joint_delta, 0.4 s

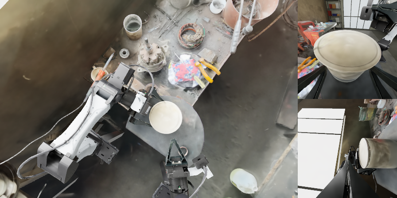R joints 46 42 32 15 4 87, 227 -10 348, 74 67 9, 10 2 -99, 0. L joints 5 82 63 -57 73 74, 276 92 251, 15 -95 -28, -99 -16 2, 98. Camera 240 96 982, 8 6 -99, 59 -81 0

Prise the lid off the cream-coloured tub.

L468483475601510458501
